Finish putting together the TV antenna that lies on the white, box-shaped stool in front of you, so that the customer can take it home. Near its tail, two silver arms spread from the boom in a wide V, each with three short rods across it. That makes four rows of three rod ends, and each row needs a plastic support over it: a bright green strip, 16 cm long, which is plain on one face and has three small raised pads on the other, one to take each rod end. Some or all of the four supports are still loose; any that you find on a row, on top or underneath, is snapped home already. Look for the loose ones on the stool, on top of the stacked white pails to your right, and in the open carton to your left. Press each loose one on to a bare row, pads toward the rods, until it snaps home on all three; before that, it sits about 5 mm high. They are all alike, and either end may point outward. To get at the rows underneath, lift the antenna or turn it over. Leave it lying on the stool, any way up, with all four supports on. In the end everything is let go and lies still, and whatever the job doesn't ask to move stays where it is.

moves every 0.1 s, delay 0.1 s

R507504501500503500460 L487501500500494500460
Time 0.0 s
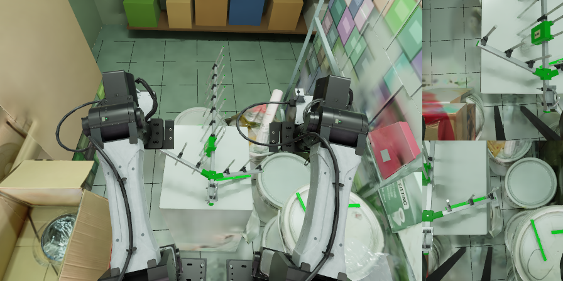C557 R555640344500588547600501499098 L465639345499588547600501500098

R514507502500506500460 L475503500499489500460
R523513503499510500463 L459505497499482500463
R529517502498513500481 L450506496499478500481
R535521500498516501491 L439508489499473500491
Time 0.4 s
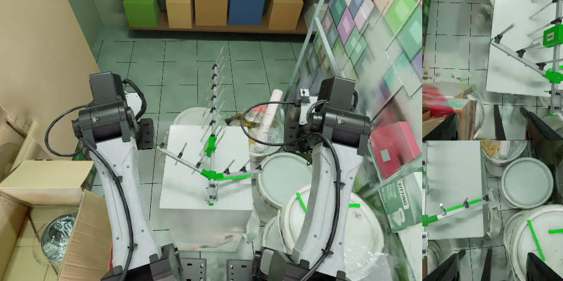C557 R559641345502588548600501493045 L457639344494588546599500512045

R540524498497519501500 L433510485499469499500
R542525495497520501500 L431511477498468499500
R542525493497520501500 L432511472498468499500
R541526489497521501500 L435511465498468499500
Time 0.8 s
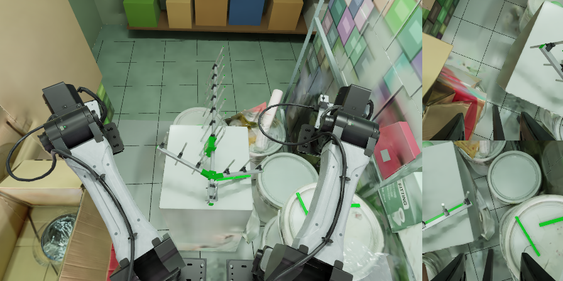C557 R572648345510589545597501475041 L435641337480589541590500544041

R541526487498521501500 L437511461499468499500
R540526484498520501500 L442511455499468499500
R539526482497520502500 L445511451499468499500
R537527480497520502500 L451512445499469499500
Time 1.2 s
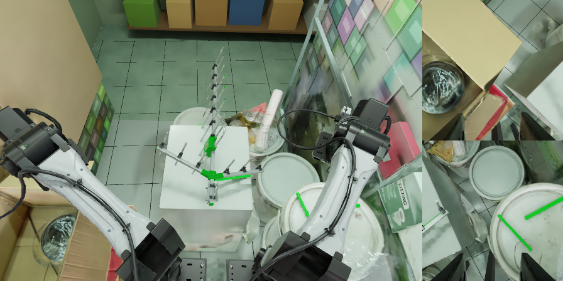C557 R586656342519589541589502455041 L415644323468590530568500573041

R536527479498520501500 L454512442499469499500
R534527475498520501500 L460512438498469499500
R533527473498520501500 L464512436499469499500
R530525474498519501500 L472511438499472499500
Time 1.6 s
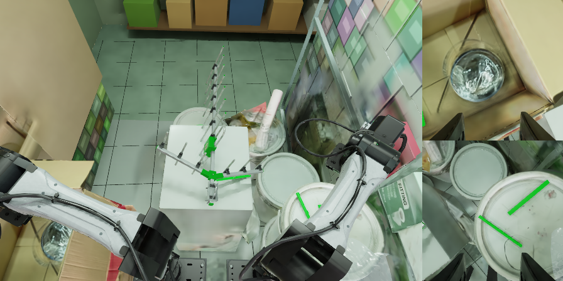C557 R598664336526590535579502438041 L401647303460590517539500592041

R526524475497517502500 L478510442499475498500
R520519478498514502500 L484509453499480499500
R516516481498512501500 L487508460499483499500
R511513485499510500500 L492506471500487500500
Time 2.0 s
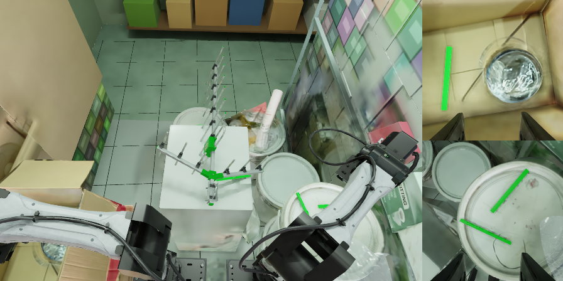C557 R606670329530591529568501427041 L394650285459591505514501599041

R509511488499508500500 L494505477500489500500
R506507491499506501500 L496504486500493500500
R504504494499504500500 L497504491500496500500
R503504496499503500500 L497504495
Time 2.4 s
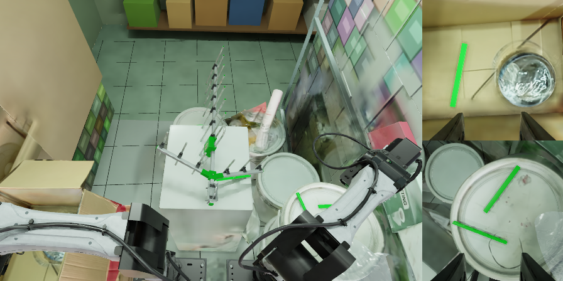C557 R608672327531591527564501423041 L393650278459591501505501600041

R502503497 L498504496
R502503497 L498503496
R502503497 L498503496
R502503497 L498502497
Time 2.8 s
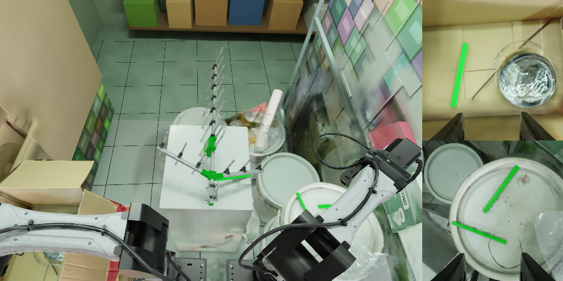C557 R609672326532591527563501422041 L393651278458591501504501600041

R502503498 L499502498
R501502498 L499501498
hold
hold
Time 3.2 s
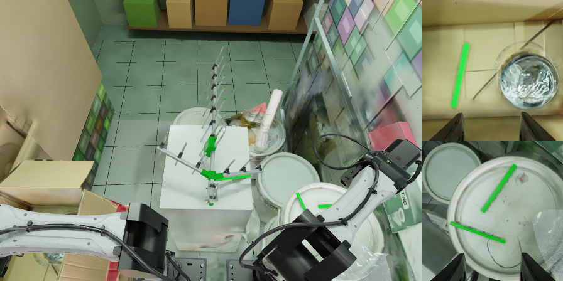C557 R609673326532591525562500421041 L393651277459591501503501600041

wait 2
L494510497499501499500
L487519494499503499500
L483534488499505497500
L482542486499508496500
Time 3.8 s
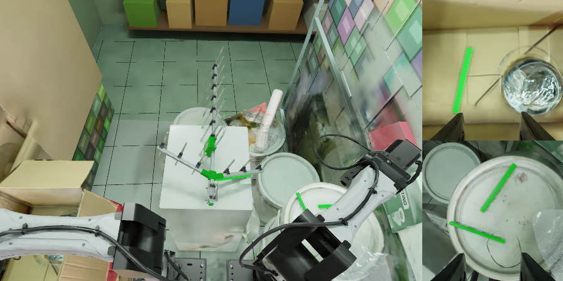C557 R609673325532591525562500421041 L389655275458591500502501600041

L483551483500511496500
L484557483501514497500
L489562482502516497500
L493564483502517497500
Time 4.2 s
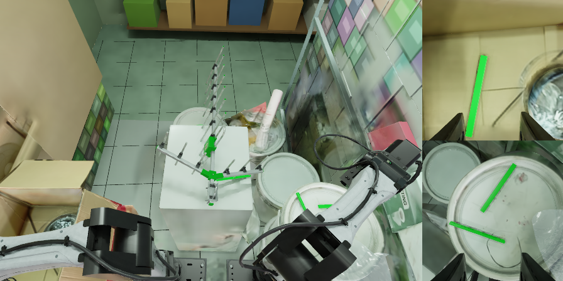C557 R609673325532591525562500421041 L382672266460592499506503600041

L499559487502516498500
L502553491503515499500
L504543498503513499500
L503535502503511500500
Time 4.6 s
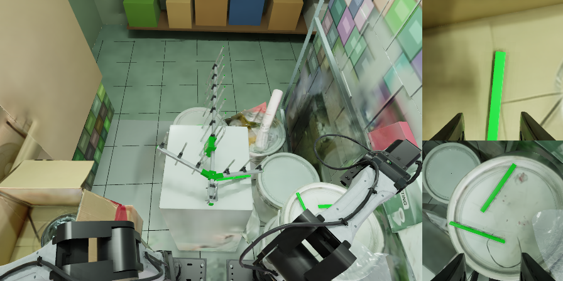C557 R609673325532591525562500421041 L381693258462592503516503599041

L503525506503509500500
L503518506503507500500
L501510506503505500500
L500504506503504500500
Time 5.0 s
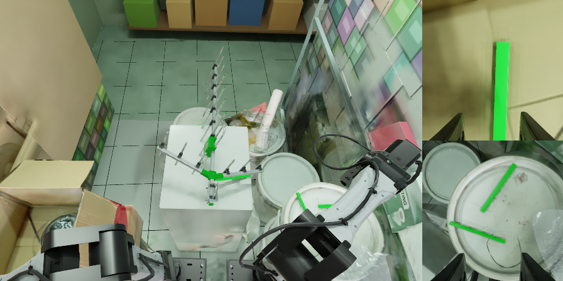C557 R609673325532591525562500421041 L382701257463593505521503598041

L500501506503504501500
L500500506503504501500
L500500506503504501500
L500500506503504501500
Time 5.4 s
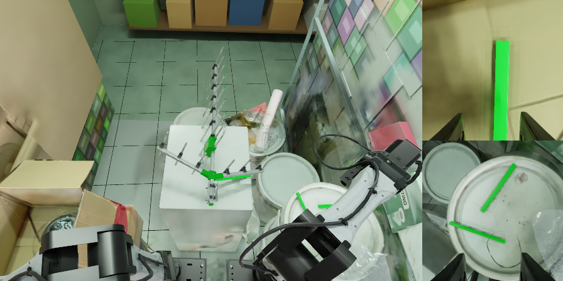C557 R609673325532591525562500421041 L382702257463593506522502597041

L500500506502503500500
L500500504
L500500502
hold
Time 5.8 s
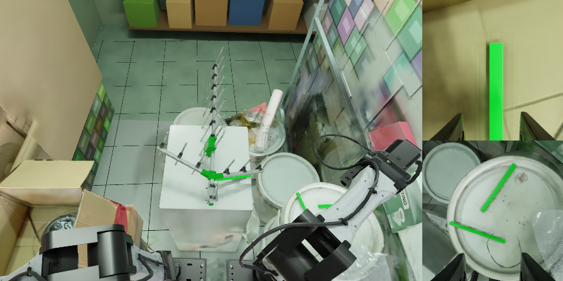C557 R609673325532591525562500421041 L382702258462592509525501597041

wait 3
L500502501
L500505501
L501508501
L501510501
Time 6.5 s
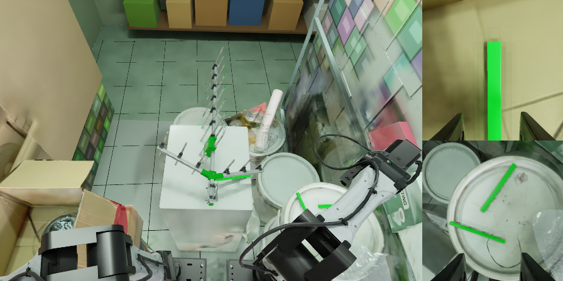C557 R609673325532591525562500421041 L382703259463592509525500597041

L501509501
L501509502
L501509502
L502510502
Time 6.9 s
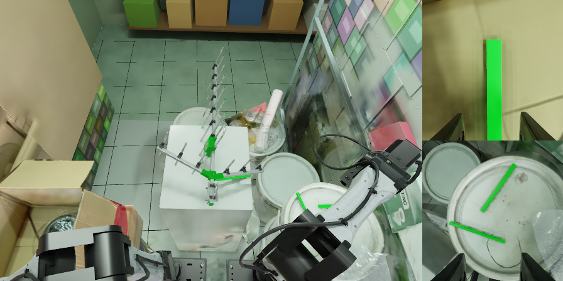C557 R609673325532591525562500421041 L382705259463592509525500597041

L502511501500501500500
L501509501
L501508502
L500508502
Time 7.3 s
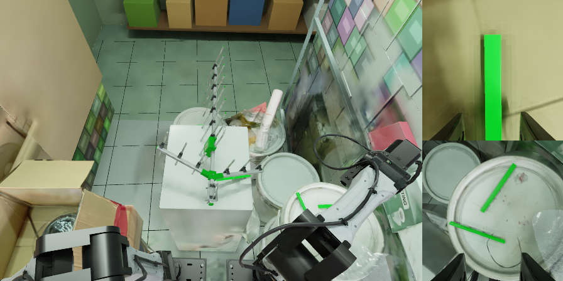C557 R609673325532591525562500421041 L382708259463592510526500597041

L500508501
L500508501
L501508502
L500508502
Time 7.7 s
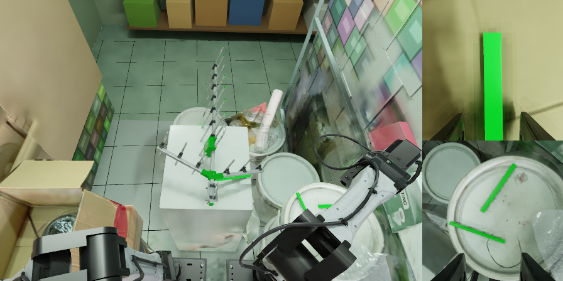C557 R609673325532591525562500421041 L382710259463592510526500597041

L501508501
L500508501
L500508502
L500508502
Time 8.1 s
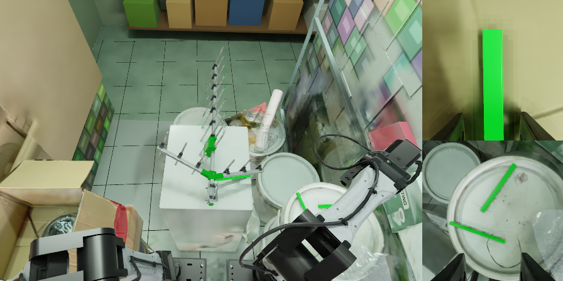C557 R609673325532591525562500421041 L382713259463592510526500597041

L501508502
L502510502
L503513502
L504513502
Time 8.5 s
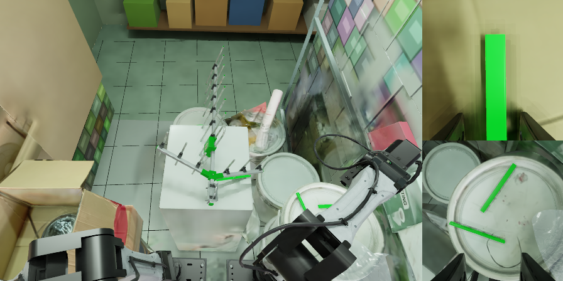C557 R609673325532591525562500421041 L381713259461591509526501597041

L500500500500500500500
L500500500
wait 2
L500499500
L500498500
L500498500500500500460
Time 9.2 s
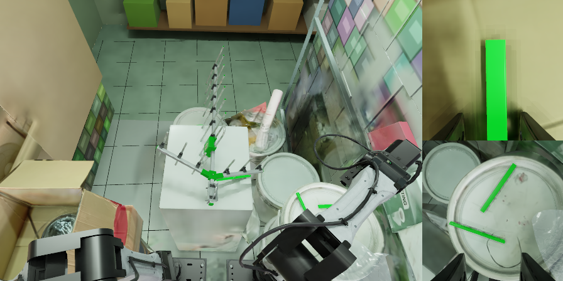C557 R609673325532591525562500421041 L381713259460591510526501597041

L499498500500500500460
L499499500500500500485
L499499500500500501489
L499499500500500501489
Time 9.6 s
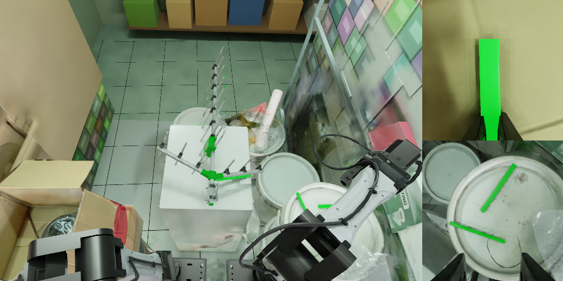C557 R609673325532591525562500421041 L381713259460591510526501597012

L499499500500500501489
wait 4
L499485501
L498472502
L494454510499503503490
L484438516498506508490
L476428531496512513490
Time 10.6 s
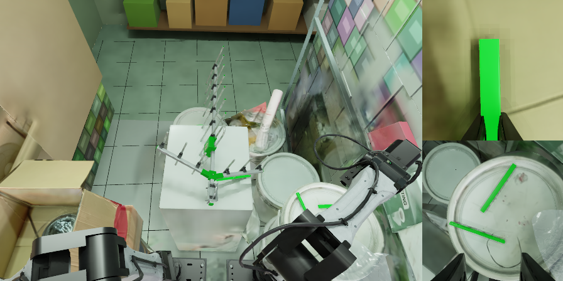C557 R609673325532591525562500421041 L383708260465593512527498596012

L475427546496516514490
L482433558496519513490
L487437561496519512490
L493441564497520511490
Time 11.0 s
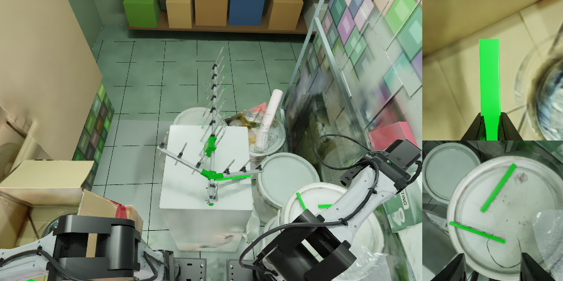C557 R609673325532591525562500421041 L377690276459590517544503590012

L496444565497520511490
L502448567497520510490
L506451568496521510490
L512454568496521509490
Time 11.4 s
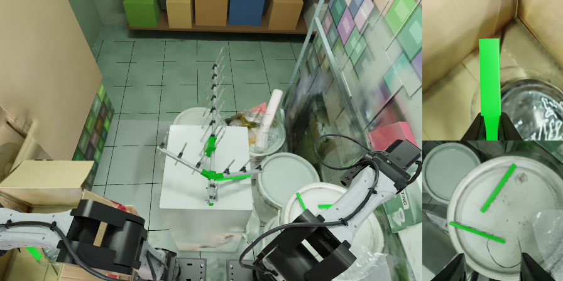C557 R609673325532591525562500421041 L377677300459588526564507576012

L516457567497521509490
L521462566497520508490
L525466565497520507490
L530469564497520507490
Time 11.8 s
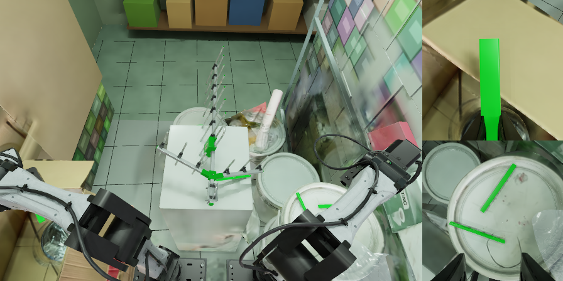C557 R609673325532591525562500421041 L384665324462586535581512557012

L533473562497520506490
L539476559497520505490
L542477557497520505490
L547479554497520505490
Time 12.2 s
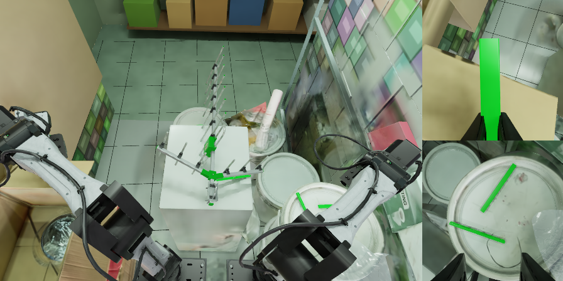C557 R609673325532591525562500421041 L397657346470585543593516534012

L549481553498520506490
L553484549497521505490
L556487547497521505490
L558491544497520505490
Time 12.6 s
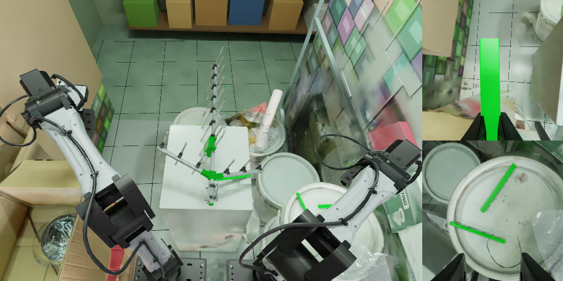C557 R609673325532591525562500421041 L415652365480586547598518509012

L561495541496520505490
L563498537495520504490
L564501535496520504490
L566504530496520505490
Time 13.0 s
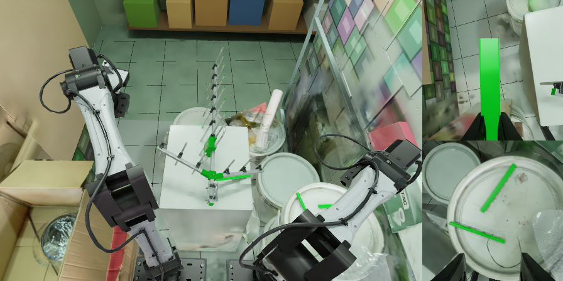C557 R609673325532591525562500421041 L438652380492588547597518483012

L568506526495520505490
L570507522495520505490
L570508520496519505490
L571510514496519505490
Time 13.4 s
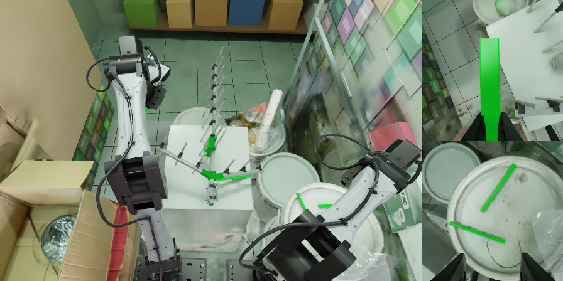C557 R609673325532591525562500421041 L463655389502591542589517458012

L571511510496519505490
L572513504496519506490
L572514501496519506490
L571517496496519507490
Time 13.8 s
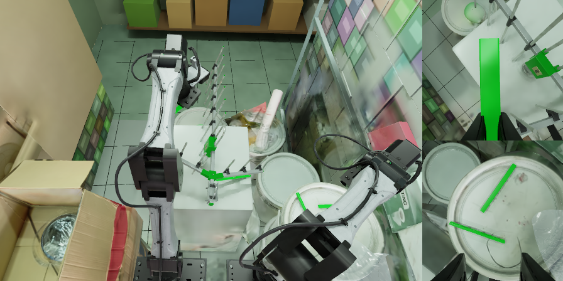C557 R609673325532591525562500421041 L489660392509593535576516437012

L570519495496519507490
L568523490496518507490
L567526488496518507490
L564531484495517507490
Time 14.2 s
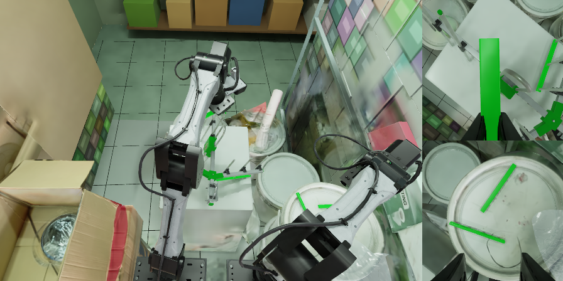C557 R609673325532591525562500421041 L514668390513596525559513421012

L562534483495517508490
L559540480495516509490
L556543479495516509490
L546544479496514508490
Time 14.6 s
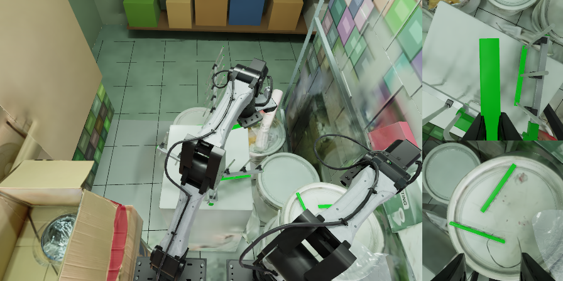C557 R609673325532591525562500421041 L536681383511598514542508409012

L538542481497512508490
L520536488499508506490
L507535492499505506490
L498524495499503505490
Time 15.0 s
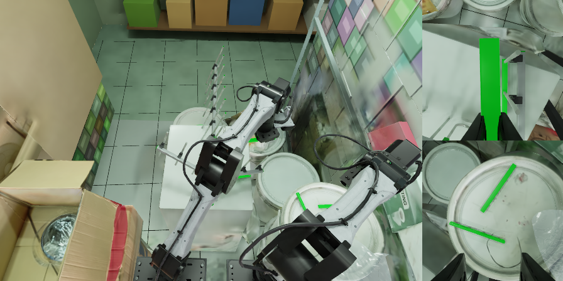C557 R609673325532591525562500421041 L549694378509599508529505405012

L496509498501501504490
L498501501502501503490
L498499501502501503490
L499498501502501502490
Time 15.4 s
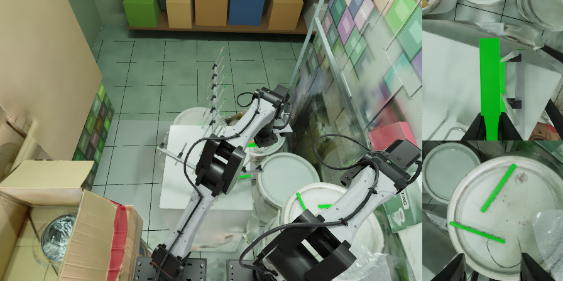C557 R609673325532591525562500421041 L549699377507600506528504404012

L499497501502501502490
L499498500
L500498500
L501498499
L501498499
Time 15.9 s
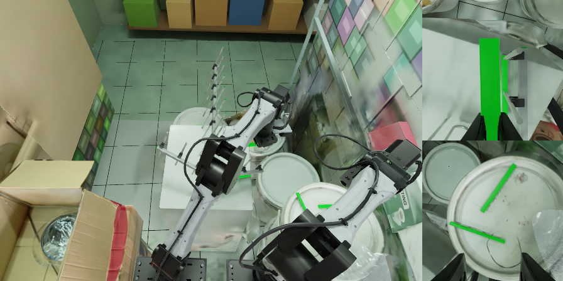C557 R609673325532591525562500421041 L548699377505600508528506404012

L501498500
L500498500
L500498500
L501498501
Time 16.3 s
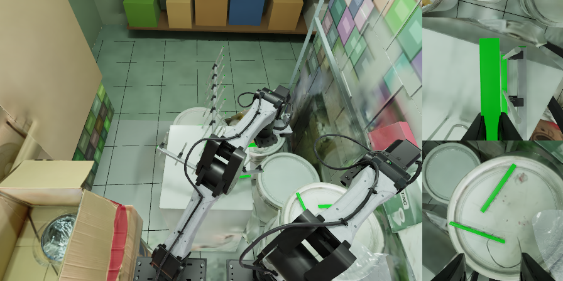C557 R609673325532591525562500421041 L548699377505600508527506404012

L501498501
L501498501
L500498501
L501498501
L500498501
L500498501
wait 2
L499502500
L498505500
L498505499
L496504497
L497500498
L497499498
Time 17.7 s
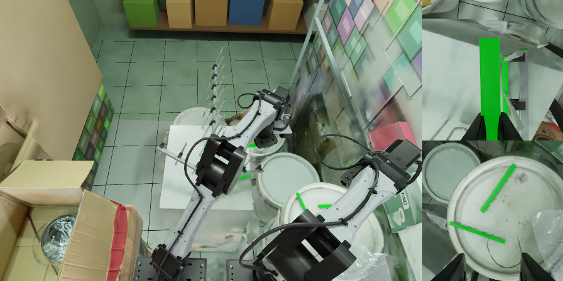C557 R609673325532591525562500421041 L549700377505600508527506404012

L497499498
L497499498
L498498499
L499497500
L499497500
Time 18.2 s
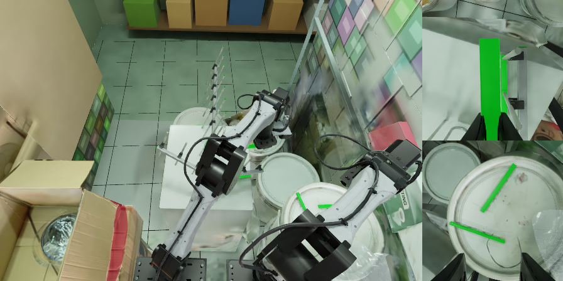C557 R609673325532591525562500421041 L548701377504600507527506404012

hold
hold
hold
hold
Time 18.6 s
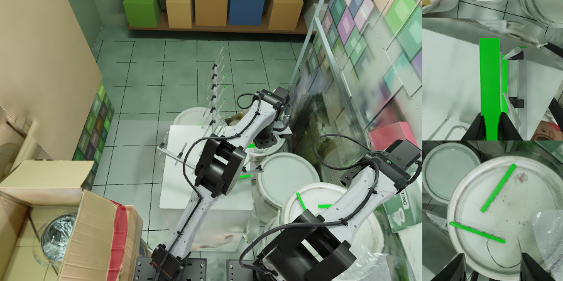C557 R609673325532591525562500421041 L548700376505600508527506404012

L501506494
L502509489
L501508488
L504506487
L505505489
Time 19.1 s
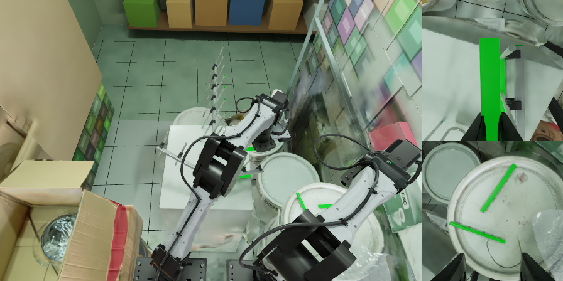C557 R609673325532591525562500421041 L548703374505600508527506404012

L505505489
L504504490500499499490
L504504491
L502504493
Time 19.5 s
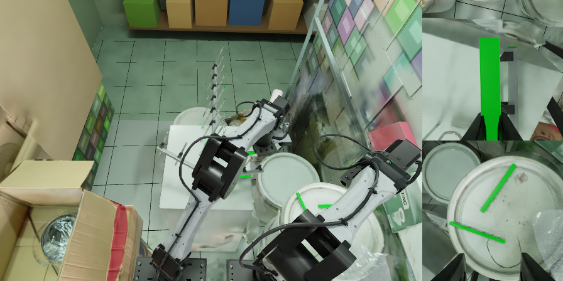C557 R609673325532591525562500421041 L548705372505600508526506404012

L501505495
L501504496
L502502497
L503500498
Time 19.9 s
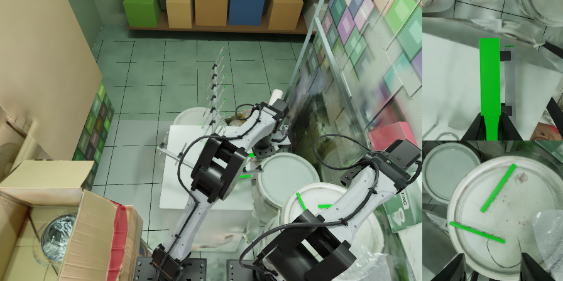C557 R609673325532591525562500421041 L548707371505600508526506404012

L503500498
L503499498
L503500498
L503500498
L502499498
hold
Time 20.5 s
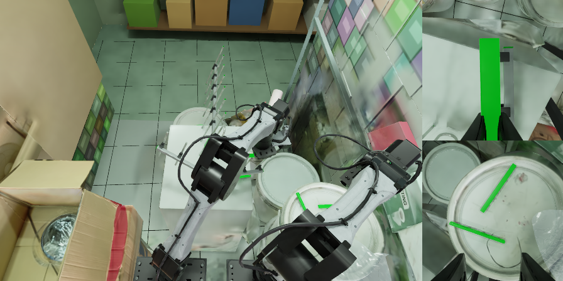C557 R609673325532591525562500421041 L549707370505600508527506404012

hold
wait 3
L500502500
L499504499
L499505499
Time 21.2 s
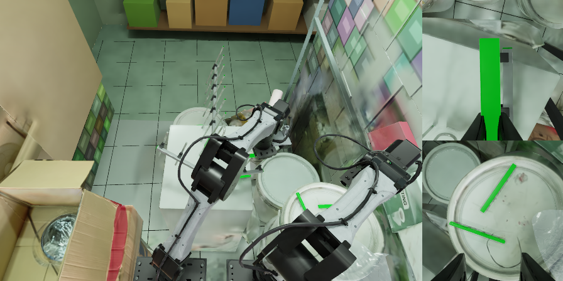C557 R609673325532591525562500421041 L549707370506599508527506404012

L498506499
L498505500
L498504500
L498504501
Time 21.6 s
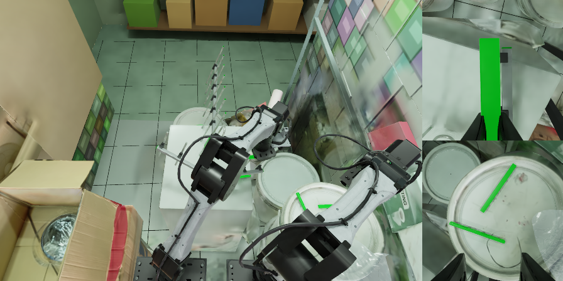C557 R609673325532591525562500421041 L548709370505600508527506404012

L498504500
L496507499
L495508498499500501490
L493511498498500502490
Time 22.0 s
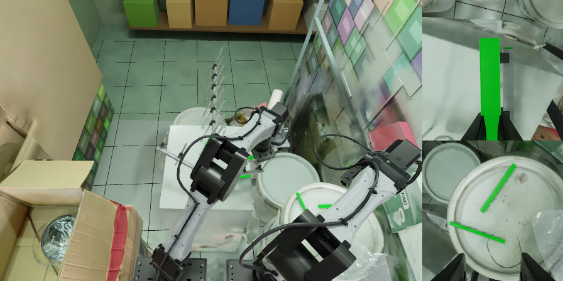C557 R609673325532591525562500421041 L548709370506599509527507404012

L492515498497500503490
L491518498497500503490
L491517498496500503490
L489520497496500504490
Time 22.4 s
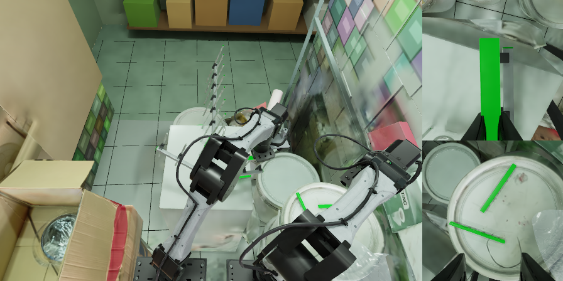C557 R609673325532591525562500421041 L548709370506599509527507404012

L488523496495500505490
L488525496495500505490
L487528495494500506490
L485531494493500506490
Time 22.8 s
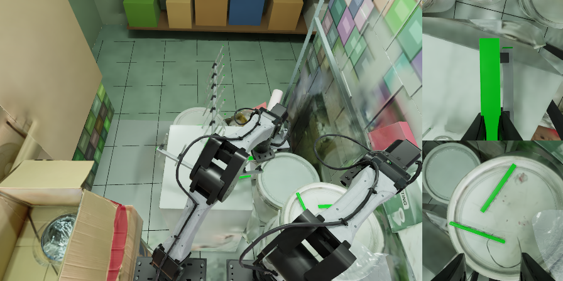C557 R609673325532591525562500421041 L548710369506599509527507404012

L484533494493499507490
L482536494493499507490
L480539493492499508490
L479540493492499508490
L478541493492499509490
L476543492491499509490
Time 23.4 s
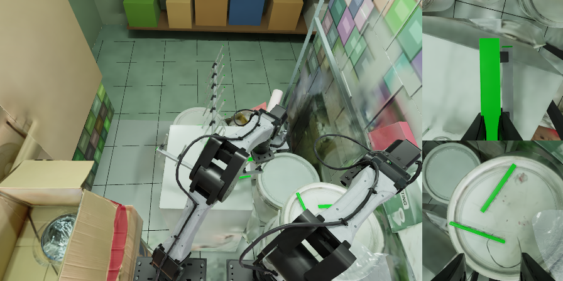C557 R609673325532591525562500421041 L548711369506599509527507404012

L475544491490499510490
L473547490490498511490
L471550490489498511490
L469554489489498512490
L469554489489498512490
